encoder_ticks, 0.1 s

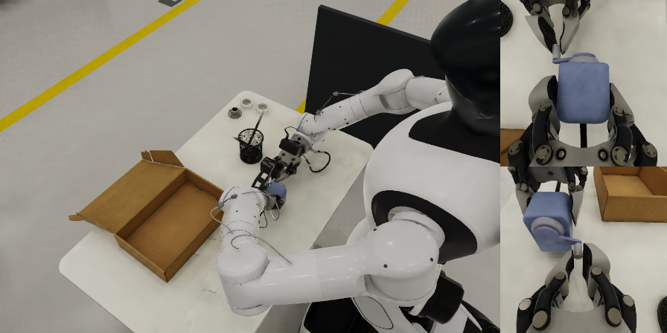R joints -39 -53 -1 -59 -61 -42 -42, 430 -75 57, 5 97 -24, 100 -5 0, 12. L joints 17 -56 18 -85 32 -30 -8, 394 -11 67, -3 -74 -67, -100 3 1, 62. Camera 47 666 1126, 35 -54 -77, -84 -54 0
1606,1446,2032,1382,1350,1573,1574,12,2244,1410,2255,1082,2413,1704,1953,62

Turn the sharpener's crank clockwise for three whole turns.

1585,1445,2024,1382,1337,1595,1561,9,2245,1410,2255,1084,2414,1702,1955,21
